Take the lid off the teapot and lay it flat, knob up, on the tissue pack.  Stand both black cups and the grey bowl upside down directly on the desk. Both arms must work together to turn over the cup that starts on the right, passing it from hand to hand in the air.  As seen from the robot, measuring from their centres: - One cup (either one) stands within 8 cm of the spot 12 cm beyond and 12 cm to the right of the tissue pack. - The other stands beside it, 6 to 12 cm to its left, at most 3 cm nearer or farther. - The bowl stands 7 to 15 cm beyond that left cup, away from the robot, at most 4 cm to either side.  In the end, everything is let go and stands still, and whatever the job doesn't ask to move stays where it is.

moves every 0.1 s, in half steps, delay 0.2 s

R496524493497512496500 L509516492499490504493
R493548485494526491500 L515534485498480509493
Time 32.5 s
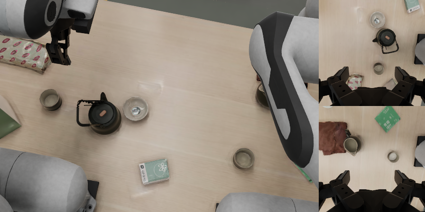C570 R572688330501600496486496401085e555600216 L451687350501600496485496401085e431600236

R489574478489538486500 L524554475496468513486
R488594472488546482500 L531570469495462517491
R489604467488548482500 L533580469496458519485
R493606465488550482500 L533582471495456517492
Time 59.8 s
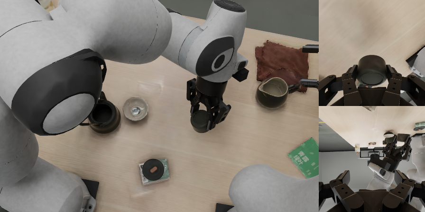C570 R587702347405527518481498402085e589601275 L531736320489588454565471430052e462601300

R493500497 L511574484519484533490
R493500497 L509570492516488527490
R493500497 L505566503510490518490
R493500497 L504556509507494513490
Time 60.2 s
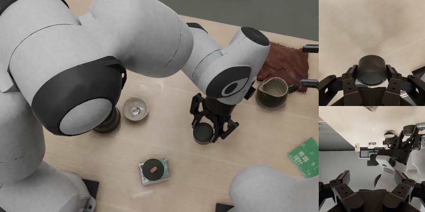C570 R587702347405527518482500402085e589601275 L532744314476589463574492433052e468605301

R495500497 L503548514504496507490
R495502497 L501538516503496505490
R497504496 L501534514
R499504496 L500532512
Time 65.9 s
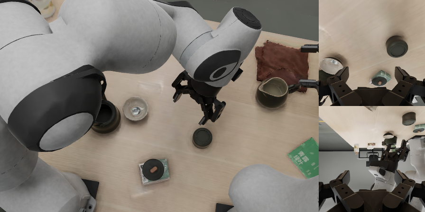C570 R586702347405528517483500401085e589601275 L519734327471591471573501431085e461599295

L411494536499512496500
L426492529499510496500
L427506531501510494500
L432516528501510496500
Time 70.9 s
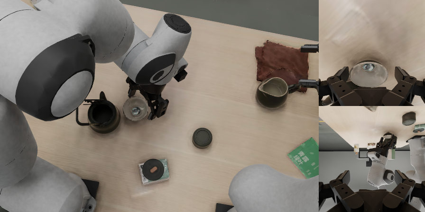C570 R586702347405528517483500401085e589601275 L487754336472592473564497424085e457601302

L474502493505500503500
L474500493505500503500
L477498496505502503500
L480496500507502503500
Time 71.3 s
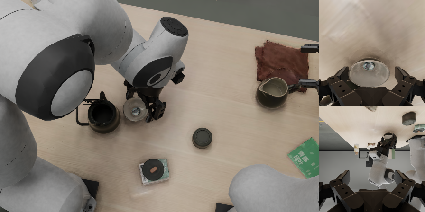C570 R586702347405528517483500401085e589601275 L486755334472592472565497424085e457601302

L484494503507502503500
L487494505507500503500
L489494506505500503500
L489494506505500503500
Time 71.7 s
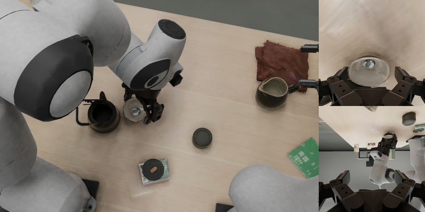C570 R586702347405528517483500401085e589601275 L485755333471592473564497423085e456600302

L489494506505500503500
L489496506505500503500
L489496506505500503500
L489496506505500503500
L489496506505500503500
L489496506505500503500
L491496504
L494496501
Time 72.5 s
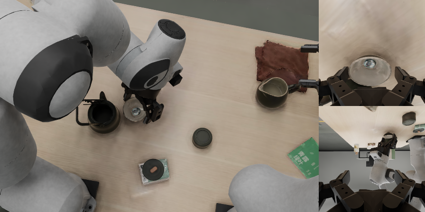C570 R586702347405528517483500401085e589601275 L484755334471592473564498424085e456600301

L498496498
hold
hold
hold
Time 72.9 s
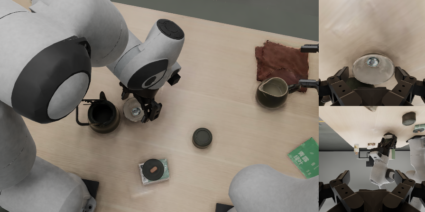C570 R586702347405528517483500401085e589601275 L483755334470592474565500424085e456600301

hold
hold
hold
L502502500500500500460
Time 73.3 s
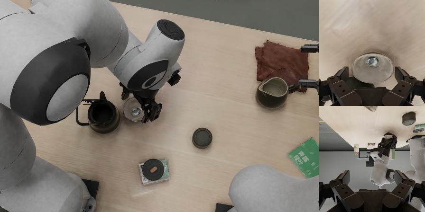C570 R586702347405528517483500401085e589601275 L483754334470592475564500424085e456600300

L500502500500500500460
L500502500500500500460
L500502500500500500460
L500502500500500500460
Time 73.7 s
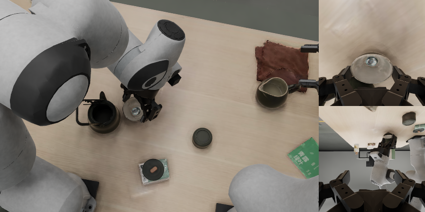C570 R586702347405528517483500401085e589601275 L483754334470592475564500423073e456600300

L500502500500500500460
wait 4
R492500500 L515482513
R484502501 L530460527
R474502503 L544436536491498498490
R466504503 L552416539483494495490
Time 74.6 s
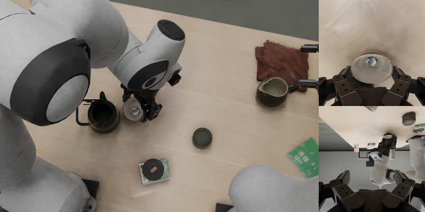C570 R586702347405528516483500401085e589601275 L483754335470592475564500423073e456599300

R466502503 L549420531480494492490
R456502507 L538426519469492486490
R449500508 L525436505457490480490
R439500510 L516442499448488476490
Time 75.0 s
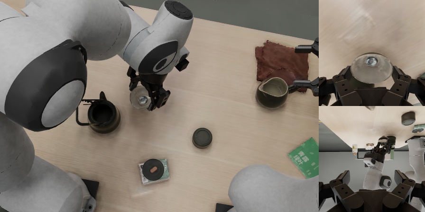C570 R582703347405528515485500401085e587601275 L489745341473592472567497426073e455599298

R433502511 L514446499446488472490
R431502510 L516446499445490470490
R433502509 L520448500443490469490
R433502509 L524448499442492467490
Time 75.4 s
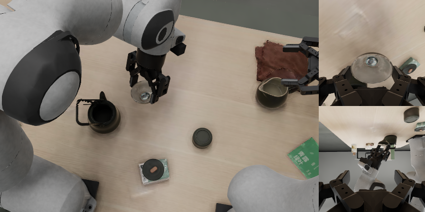C570 R574704348405528514485499401085e584599275 L490737341484586452570476433073e452599300

R434502509 L529446500444494464490
R434500509 L531442504445494460490
R434500509 L532438506447496458490
R434500509 L535434511450494453490
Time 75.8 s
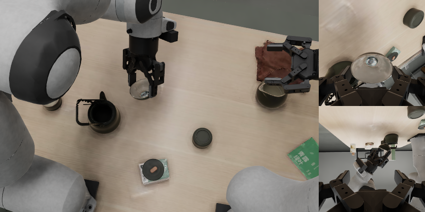C570 R565705349405528514485499401085e581598274 L490730340497574433569453445073e451601306

R434500509 L538430515451494450490
R434502509 L543430520459492445490
R435502511 L548430525464488442490
R435502511 L553436528472484440490
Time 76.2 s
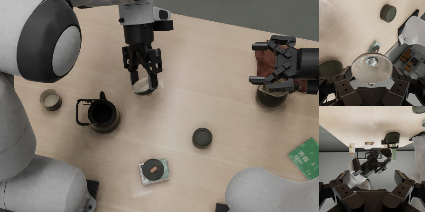C570 R556706350405528514485499401085e577597274 L492722340511557419561431460073e449604312

R435500511 L555438532478478439490
R435500511 L556444534482474440490
R435500511 L556448534486470442490
R435500511 L556454534489466443490
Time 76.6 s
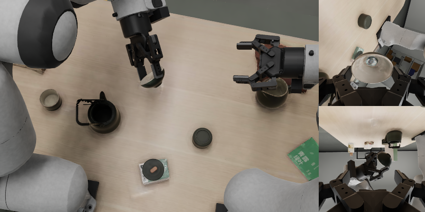C570 R546707352405528514485499401085e574596274 L498716343531543415546415474073e446607317

R434500509 L555456532489464445490
R437500510 L553460528488462449490
R443498509 L548464525489464453490
R457496509 L541468520492470459490
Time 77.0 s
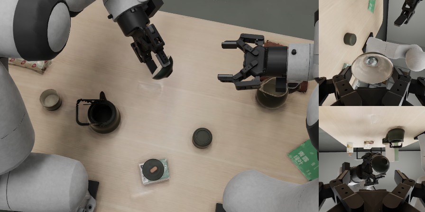C570 R537708353405528515485499401085e571596274 L504712348554531421531406484073e443608319

R465496507 L537470521493472463490
R471496508502506502500 L537472521495472464490
R473496509502506502500 L535472522495474466490
R475494507 L530474518496478470490
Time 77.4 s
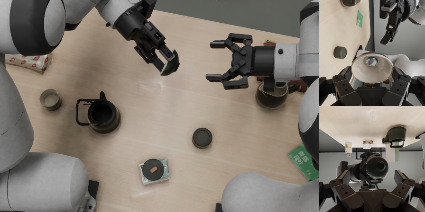C570 R531709353405529514485499401085e569596274 L508711350569519430520402493073e441609321

R477494507 L530474518497478472490
R479494508 L531474520497478472490
R479494508 L531474522496476470490
R479494508 L529474521497478472490
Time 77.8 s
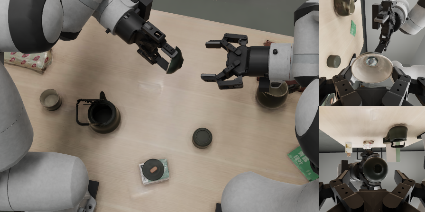C570 R528709353405529515484499401085e568595274 L511710352577511437513401498073e440609322

R483492507 L522476518499484476490
R489492506 L518476517502490481490
R491492506 L515476515503494483490
R493492507 L515474515505494483490
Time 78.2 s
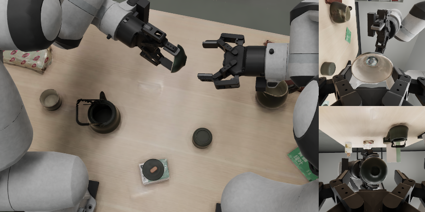C570 R526709353405529515484499401085e567595274 L513710353582505443507400502073e439610323

R493492505 L515474515505494483490
R493492505 L515474515503494485490
R493492505 L515476515503494485490
R493492507 L515476515503496485490
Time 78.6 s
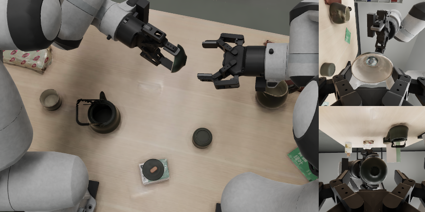C570 R526709353406529515484499401085e567595274 L513710353583505444507400502073e439610323

R493492507 L515476515503496485490
R495492505 L515476513503496485490
R495494503 L515476515503496485490
R495494503 L513476516503496485490
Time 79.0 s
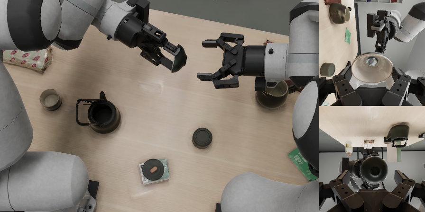C570 R526709354406529516483499401085e567595274 L513710353583504444507400502073e439610323

R495494503 L513476516503494485490
R495494503 L513476516503494485490
R495496503 L513476516503496485490
R496496503 L515476513503496485490
L515476513503496485490
L515476513503496485490
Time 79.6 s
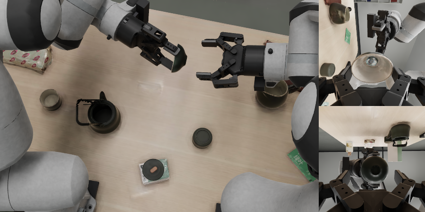C570 R525709354406528517483500402085e567595273 L513710353583504444506400502073e439610323

L513476516503496485490
L513476516503496485490
L511478512504496487490
L509480513502496487490
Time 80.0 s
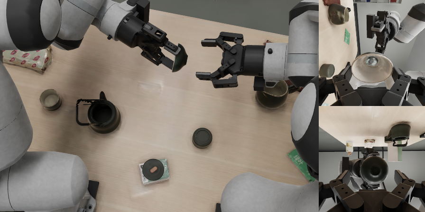C570 R525709354406528517482500402085e567595273 L513709353583504444506400501073e439610323

L509482513502496487490
L508482511502498489490
L508482511502498489490
L508482511502498489490
L508482511502498489490
L508482511502498489490
L508482511502498489490
L508484509502498489490
L504488507500500492490
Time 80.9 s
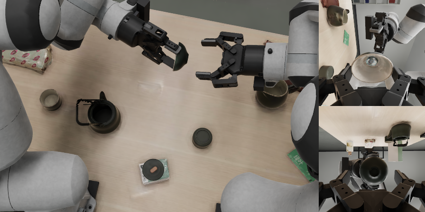C570 R525708354406528517482500402085e567595273 L514709354583503445504400501073e439610323

L501492506
L501496504
L501496504
L500498502
